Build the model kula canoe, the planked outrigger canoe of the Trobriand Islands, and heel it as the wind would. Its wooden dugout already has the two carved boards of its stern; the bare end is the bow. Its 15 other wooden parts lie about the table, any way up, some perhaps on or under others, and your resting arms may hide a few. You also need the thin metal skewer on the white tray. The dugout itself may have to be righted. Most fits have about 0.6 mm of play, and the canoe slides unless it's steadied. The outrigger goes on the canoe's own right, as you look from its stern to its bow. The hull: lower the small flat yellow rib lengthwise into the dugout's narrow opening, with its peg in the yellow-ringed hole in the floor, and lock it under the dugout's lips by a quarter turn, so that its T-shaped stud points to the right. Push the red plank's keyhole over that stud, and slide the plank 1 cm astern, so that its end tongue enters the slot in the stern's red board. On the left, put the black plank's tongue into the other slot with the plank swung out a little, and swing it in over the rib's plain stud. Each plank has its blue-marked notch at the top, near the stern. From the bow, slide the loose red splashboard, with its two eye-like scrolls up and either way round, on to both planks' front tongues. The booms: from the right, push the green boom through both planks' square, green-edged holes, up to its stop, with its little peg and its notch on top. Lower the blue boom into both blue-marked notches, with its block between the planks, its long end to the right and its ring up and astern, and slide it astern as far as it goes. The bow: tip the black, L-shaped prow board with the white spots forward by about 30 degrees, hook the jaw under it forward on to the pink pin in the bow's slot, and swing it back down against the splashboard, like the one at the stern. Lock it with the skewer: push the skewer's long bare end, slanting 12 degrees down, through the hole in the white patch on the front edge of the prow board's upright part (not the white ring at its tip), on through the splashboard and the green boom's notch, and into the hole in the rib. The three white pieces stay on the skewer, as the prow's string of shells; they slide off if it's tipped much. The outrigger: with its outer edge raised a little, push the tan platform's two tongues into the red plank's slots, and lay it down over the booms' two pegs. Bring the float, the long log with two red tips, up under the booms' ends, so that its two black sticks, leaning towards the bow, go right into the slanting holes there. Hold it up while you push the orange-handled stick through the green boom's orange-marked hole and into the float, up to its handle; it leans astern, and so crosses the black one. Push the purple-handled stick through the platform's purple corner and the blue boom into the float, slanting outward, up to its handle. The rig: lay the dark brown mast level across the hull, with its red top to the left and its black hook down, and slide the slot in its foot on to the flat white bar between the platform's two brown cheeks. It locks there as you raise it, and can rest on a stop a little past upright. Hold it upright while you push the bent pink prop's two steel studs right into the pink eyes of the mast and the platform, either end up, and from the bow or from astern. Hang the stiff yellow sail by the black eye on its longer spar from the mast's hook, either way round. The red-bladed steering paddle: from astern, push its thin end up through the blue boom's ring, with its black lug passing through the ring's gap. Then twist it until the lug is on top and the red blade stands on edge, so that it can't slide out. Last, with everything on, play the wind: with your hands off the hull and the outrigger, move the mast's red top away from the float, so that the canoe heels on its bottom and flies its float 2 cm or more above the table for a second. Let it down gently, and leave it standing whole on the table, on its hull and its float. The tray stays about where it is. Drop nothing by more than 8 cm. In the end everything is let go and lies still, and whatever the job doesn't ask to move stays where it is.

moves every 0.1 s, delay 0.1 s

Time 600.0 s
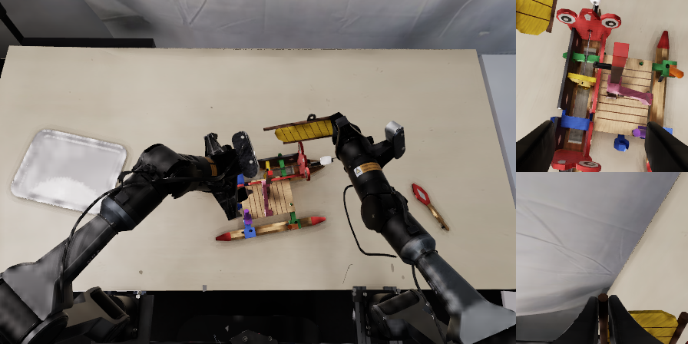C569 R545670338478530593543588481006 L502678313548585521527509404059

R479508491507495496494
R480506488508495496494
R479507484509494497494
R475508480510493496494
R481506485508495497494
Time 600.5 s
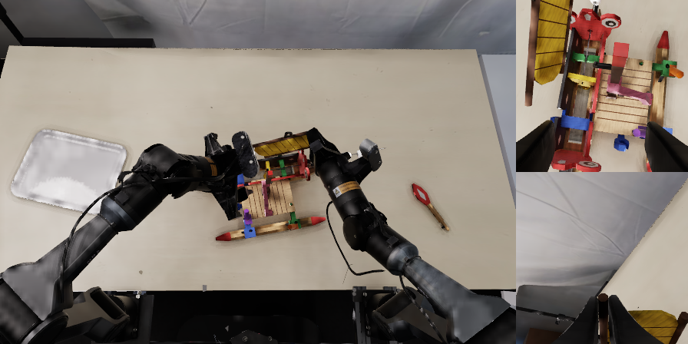C569 R533674331468523592547588495006 L502678313548585521527509404059

R486504487508496497494
R490503488507497497494
R492503489507497497494
R494503491506498498494
R496502493505499498494
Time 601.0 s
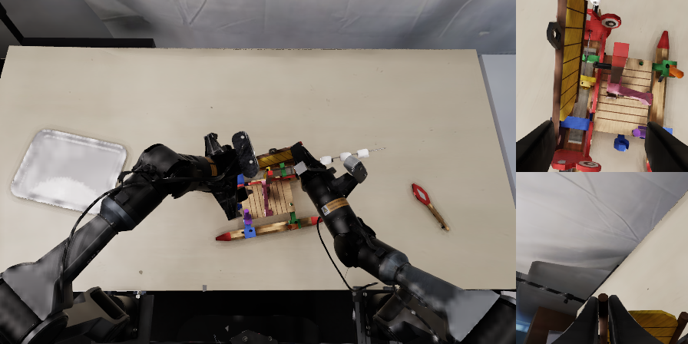C569 R526675325461516590549587506006 L502678313548585521527509404059

R496502494505499498494
R497502495504499498494
R498503495504500498494
R498503495504500498494
R500502497504500498494
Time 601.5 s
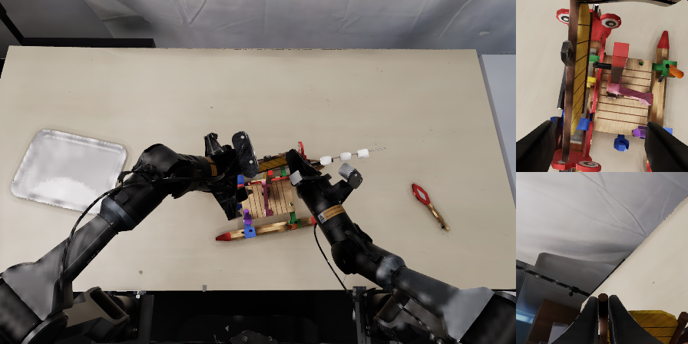C569 R523676321457513589549586511006 L502678313548585521527509404059

R502501499503501498494
R503501501503501498494
R502501501503501498494
R503501502502501498494
R503501502502501498494
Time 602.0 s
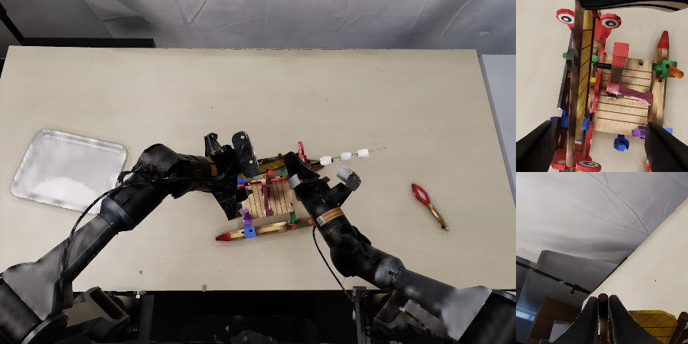C569 R522676321457512589550586512006 L502678313548585521527509404059

R503501501
R502501501
hold
hold
hold
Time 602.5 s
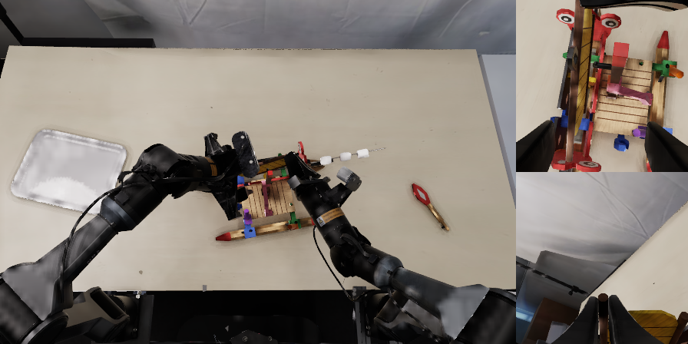C569 R523676321457512590551585513006 L502678313548585521527509404059

hold
R500501498
R500503495500498500494
R499503492500497500494
R499502492499497501494
R499499495
R498497497
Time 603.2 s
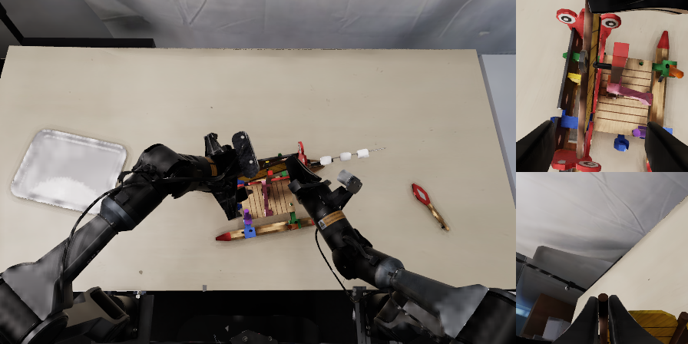C569 R523678319456513589553584514006 L502678313548585521527509404059

R498496497
R499496498
R499496498
R498498498
R499499498
